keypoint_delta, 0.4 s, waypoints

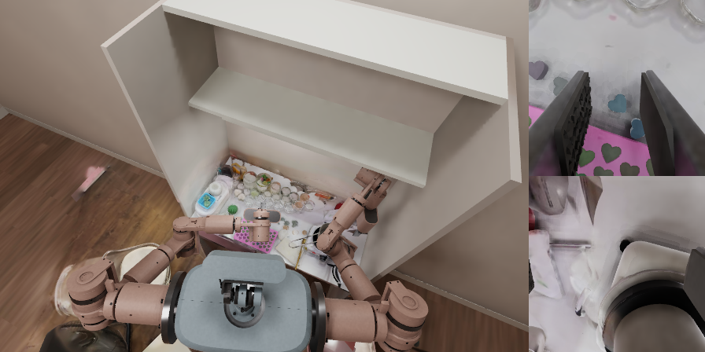R 419 1143 496, -1 100 1, -9 0 -100, 82. L 20 1224 568, 3 91 40, 100 0 -8, 27. Camera 1274, 2 84 54, 100 -2 0

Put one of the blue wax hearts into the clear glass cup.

R500500500 L499536499496500501505500500
